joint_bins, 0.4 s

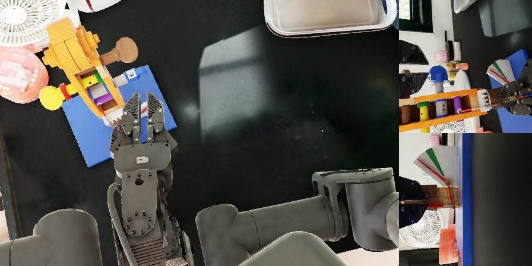R joints -13 -13 71 -106 153 -9 78, 396 72 80, 97 -3 -26, 3 100 0, 6. L joints -91 45 -107 -148 -77 1 -80, 383 0 247, 79 -31 -53, 38 92 3, 14. Camera 190 1 928, 16 -8 -98, -46 -89 0

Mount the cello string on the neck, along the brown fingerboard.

125 128 126 130 125 127 126 0 128 128 128 128 128 128 128 35
